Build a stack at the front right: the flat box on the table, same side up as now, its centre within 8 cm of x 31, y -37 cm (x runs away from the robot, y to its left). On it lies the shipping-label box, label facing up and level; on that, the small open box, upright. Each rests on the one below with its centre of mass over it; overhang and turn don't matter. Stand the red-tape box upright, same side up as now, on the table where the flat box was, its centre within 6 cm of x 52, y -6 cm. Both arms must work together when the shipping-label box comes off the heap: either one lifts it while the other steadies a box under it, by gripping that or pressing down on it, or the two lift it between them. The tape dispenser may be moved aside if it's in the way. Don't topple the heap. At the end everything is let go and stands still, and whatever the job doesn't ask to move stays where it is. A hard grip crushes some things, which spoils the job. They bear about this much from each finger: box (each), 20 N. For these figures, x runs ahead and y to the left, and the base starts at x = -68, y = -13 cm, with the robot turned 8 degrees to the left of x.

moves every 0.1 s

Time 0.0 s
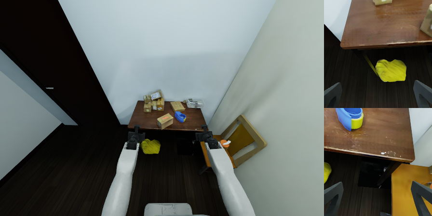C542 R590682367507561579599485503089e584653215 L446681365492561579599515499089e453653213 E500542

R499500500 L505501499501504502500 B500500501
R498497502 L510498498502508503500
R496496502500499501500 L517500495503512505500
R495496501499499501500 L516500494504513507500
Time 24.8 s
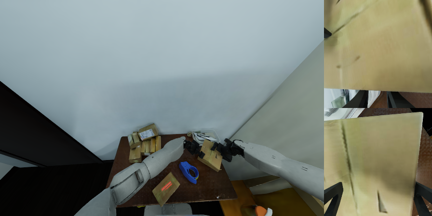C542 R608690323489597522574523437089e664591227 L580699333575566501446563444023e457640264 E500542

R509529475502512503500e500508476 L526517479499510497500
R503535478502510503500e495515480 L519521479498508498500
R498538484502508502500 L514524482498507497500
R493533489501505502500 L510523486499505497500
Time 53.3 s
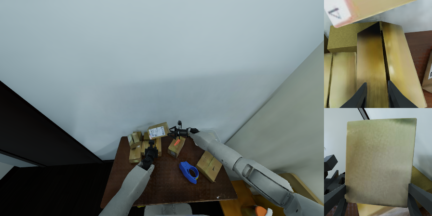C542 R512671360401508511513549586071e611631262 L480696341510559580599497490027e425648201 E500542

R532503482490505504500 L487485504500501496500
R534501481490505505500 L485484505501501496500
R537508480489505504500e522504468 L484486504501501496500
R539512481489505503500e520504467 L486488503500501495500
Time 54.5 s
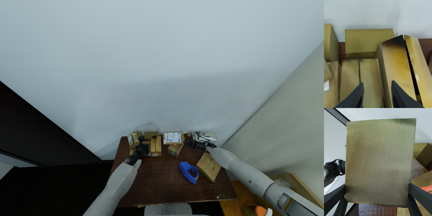C542 R542676342404497527515578561071e630631236 L466689343520560577598482488034e416644200 E500542

R532509480492504504500 L493490503500501496500
R525509486495503501500 L494490503
R525511485494502501500e508498481 L493490503501500498505
R529510484493503503500e509497479 L493490503501501496505
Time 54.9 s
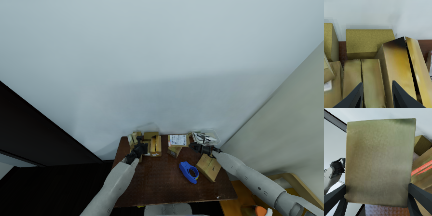C542 R551679337405497531515583554071e634629230 L463688343523561576597479488036e415643200 E500542

R532510481492504504500 L492490503501501496500
R522511484494502501500 L492491503
R524512483495502501500 L493492503501501498500
R528509484495503503500 L493492503500501496500
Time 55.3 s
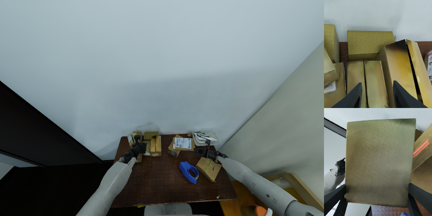C542 R561682330407495536512588545071e637627222 L461687343527560575595473487038e412642200 E500542

R534509483493503503500 L491491503500501496500
R525509486495502500500 L491491504
R525511485495502500500 L493492503501501498500
R529510484495503502500 L492492502501501497500
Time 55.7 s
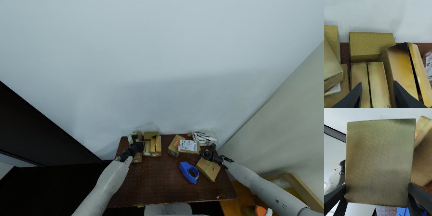C542 R571685325408494539511592538071e641625218 L457685344530559575594469486038e410641200 E500542

R533511481494503503500e506495482 L490492502500500496500
R524510486495502501500e504497487 L491493503
R524512484495502501500 L493493503501501498505
R526512481495502502500 L493492503501502496505
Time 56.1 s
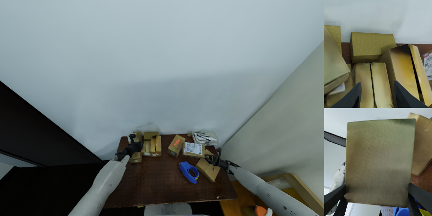C542 R580689319410494543509595532071e643623213 L454684344533559574593465486041e408640200 E500542

R533511481494502502500 L488492504500501496500
R526509487496502500500 L489492504
R526509486496502500500 L492492503501500498500
R528508485496502502500 L492492503500501496500
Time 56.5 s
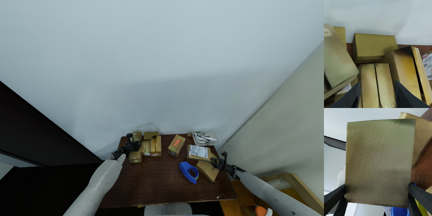C542 R589692314411495545508596526071e645621210 L450683345535558573592462486043e406639200 E500542

R533511482495502503500 L488492504500501496500
R524510487496502501500 L490493504
R525510486496502500500 L490492504501501497500
R526509483496501501500 L489491504500501495500
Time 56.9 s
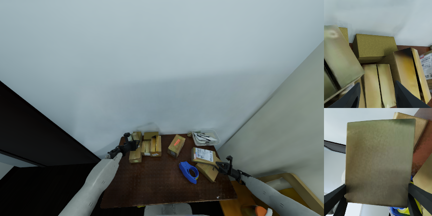C542 R598695308412494548504598520071e646619208 L446682345541557571588456485043e404637200 E500542

R533511481496502502500e501499491 L484492504500501496500e496498502
R526510487497502500500e500500492 L487492505e498499501
R523511485497502500500 L488492504500500497506
R522513482496501501500 L485492504499501494506
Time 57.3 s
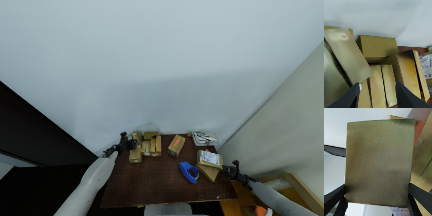C542 R609699303414494551503599516071e647619205 L441681346544556570586451485046e402636201 E500542

R529515481496501502500 L478491506500501493500
R526518485496501500500 L468490508500501493500
R518518490 L465490508499502492500
R508511496 L472491508499501494500
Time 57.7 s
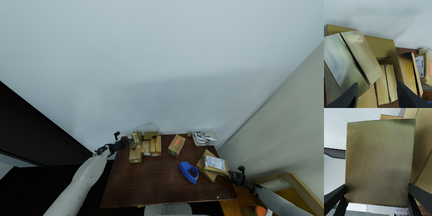C542 R618706295415497552503599510071e645620205 L429680347552553567579441486048e398633203 E500542

R503510502 L474491509500501496506
R502513502 L478492507500502494506e482487511
R502515502 L484494506500501495506e484487510
R500514502 L486498505500500498500
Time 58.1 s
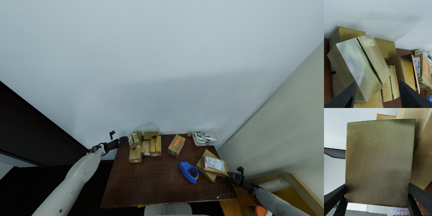C542 R619711295415496552502599510071e642624208 L421680348556551565574435487055e392630206 E500542

R499508503500500500514 L493494505
R499502504 L500493505
R501500502499500498508 L503494503
R502501500498500496500 L503494503e493494502
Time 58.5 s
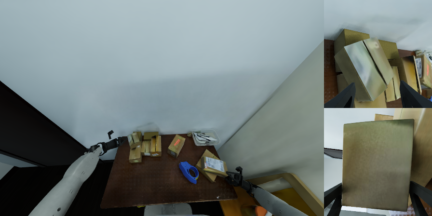C542 R618712297415497552502599510083e640626209 L420680349557550566574434487055e391629207 E500542

R502500499498500496508 L503494503e492493503
R506499498498500495508 L502495503
R508501495498500496505 L498493504
R510500494498499497500 L501496502
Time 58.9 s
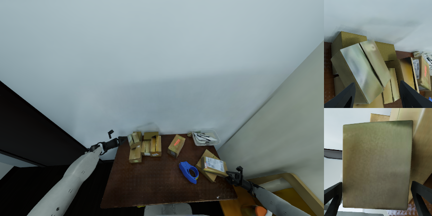C542 R618712296415502553507599508089e642624208 L420678349557549566574434486055e390628207 E500542

R514500492498500497500
R517499491498500497500
R515500491 Le493494502
R513499493 Le493494502
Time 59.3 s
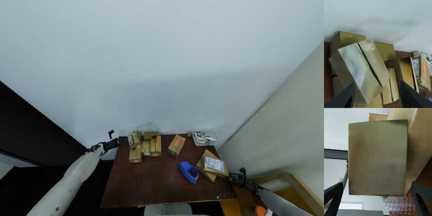C542 R623712294415505552509599506089e645621206 L421679349557549566573434485055e389627207 E500542

R511497495
R510497494499499498500 L498498502
R510497495
R511497495
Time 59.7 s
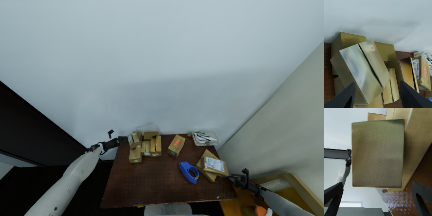C542 R626711292415507552511599505089e646619206 L421678349557549566574434485055e388626208 E500542

R509497496
R509497496
R507498497
R505499499 Le495496501
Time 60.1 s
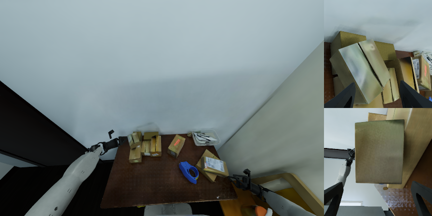C542 R627710290415507552511599505089e647618205 L421678349557549566574434485055e388626208 E500542

R503499500 Le496496501
R503499500
R503499499
R503500500
